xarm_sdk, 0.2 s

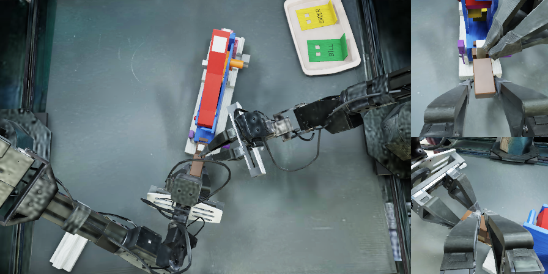R -50 9 113, -26 93 -27, 96 27 0, 0. L -70 28 69, 84 -25 -48, -28 -96 1, 23. Camera -199 8 874, 24 0 -97, -4 -100 -1
right.set_servo_cartesian([-49.9, 9.1, 112.7, -179.2, -74.6, 105.0])
right.set_gripper_position(0)
left.set_servo_cartesian([-69.9, 27.9, 69.3, 178.2, -61.4, -14.8])
left.set_gripper_position(329)

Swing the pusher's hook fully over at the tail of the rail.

right.set_servo_cartesian([-47.8, 9.8, 113.7, -178.5, -74.7, 104.2])
left.set_servo_cartesian([-69.9, 27.8, 69.3, 178.2, -61.4, -14.8])
left.set_gripper_position(0)
